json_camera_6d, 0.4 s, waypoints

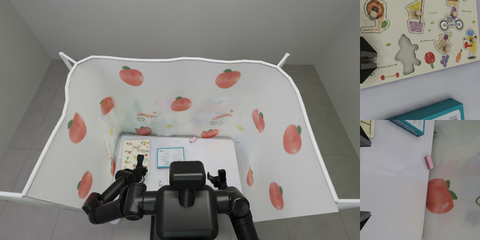R 248 374 1354, -14 -39 91, 99 -12 10, 86. L -283 377 1483, 3 3 100, 100 8 -3, 9. Camera 1499, 1 -51 -86
{"right": {"position": [0.248, 0.374, 1.354], "rotation": [-0.068, -0.915, -0.399, 0.988, -0.118, 0.100], "gripper": 0.086}, "left": {"position": [-0.283, 0.377, 1.483], "rotation": [0.085, -0.996, 0.032, 0.996, 0.084, -0.031], "gripper": 0.009}}

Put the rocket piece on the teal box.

{"right": {"position": [0.248, 0.374, 1.353], "rotation": [-0.063, -0.916, -0.397, 0.989, -0.111, 0.100], "gripper": 0.086}, "left": {"position": [-0.281, 0.365, 1.467], "rotation": [0.082, -0.996, 0.032, 0.996, 0.081, -0.034], "gripper": 0.005}}
